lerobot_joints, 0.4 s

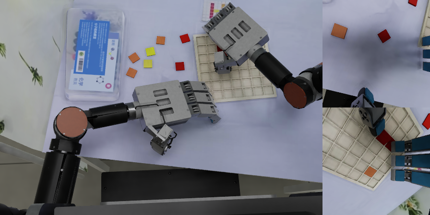R joints -16 91 105 68 -32 -64 -31, 508 -165 19, 5 -30 -95, -100 -2 -4, 29, tips -100 -65 136, -96 -106 133, -70 -123 129, -44 -138 125. L joints -83 -112 -76 94 -48 -66 -103, 270 -2 34, -13 15 -98, 70 -69 -20, 141, tips -105 37 147, -155 201 129, -125 219 128, -94 233 127. Camera 85 36 907, 28 -1 -96, -4 -100 0
{"right_j1.pos": -16.2, "right_j2.pos": 91.2, "right_j3.pos": 105.2, "right_j4.pos": 67.5, "right_j5.pos": -31.8, "right_j6.pos": -64.1, "right_j7.pos": -30.8, "right_grip.pos": 20, "right_thumb_x.pos": -99.5, "right_thumb_y.pos": -65.2, "right_thumb_z.pos": 136.2, "right_index_x.pos": -95.9, "right_index_y.pos": -106.3, "right_index_z.pos": 132.5, "right_middle_x.pos": -70.3, "right_middle_y.pos": -122.7, "right_middle_z.pos": 129.2, "right_ring_x.pos": -44.1, "right_ring_y.pos": -137.8, "right_ring_z.pos": 125.2, "left_j1.pos": -82.6, "left_j2.pos": -111.8, "left_j3.pos": -75.8, "left_j4.pos": 94.3, "left_j5.pos": -48.3, "left_j6.pos": -66.1, "left_j7.pos": -102.6, "left_grip.pos": 98, "left_thumb_x.pos": -104.8, "left_thumb_y.pos": 36.8, "left_thumb_z.pos": 146.9, "left_index_x.pos": -154.7, "left_index_y.pos": 201.5, "left_index_z.pos": 129.3, "left_middle_x.pos": -125.0, "left_middle_y.pos": 218.5, "left_middle_z.pos": 128.1, "left_ring_x.pos": -93.8, "left_ring_y.pos": 233.3, "left_ring_z.pos": 127.4}

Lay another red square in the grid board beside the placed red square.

{"right_j1.pos": -15.4, "right_j2.pos": 91.1, "right_j3.pos": 105.2, "right_j4.pos": 68.5, "right_j5.pos": -31.7, "right_j6.pos": -64.3, "right_j7.pos": -31.0, "right_grip.pos": 23, "right_thumb_x.pos": -99.5, "right_thumb_y.pos": -65.2, "right_thumb_z.pos": 136.2, "right_index_x.pos": -95.9, "right_index_y.pos": -106.3, "right_index_z.pos": 132.5, "right_middle_x.pos": -70.3, "right_middle_y.pos": -122.7, "right_middle_z.pos": 129.2, "right_ring_x.pos": -44.1, "right_ring_y.pos": -137.8, "right_ring_z.pos": 125.2, "left_j1.pos": -82.6, "left_j2.pos": -111.8, "left_j3.pos": -75.8, "left_j4.pos": 94.3, "left_j5.pos": -48.3, "left_j6.pos": -66.1, "left_j7.pos": -102.6, "left_grip.pos": 98, "left_thumb_x.pos": -104.9, "left_thumb_y.pos": 37.7, "left_thumb_z.pos": 146.7, "left_index_x.pos": -154.2, "left_index_y.pos": 200.7, "left_index_z.pos": 129.9, "left_middle_x.pos": -124.6, "left_middle_y.pos": 217.9, "left_middle_z.pos": 128.4, "left_ring_x.pos": -93.6, "left_ring_y.pos": 233.0, "left_ring_z.pos": 127.6}
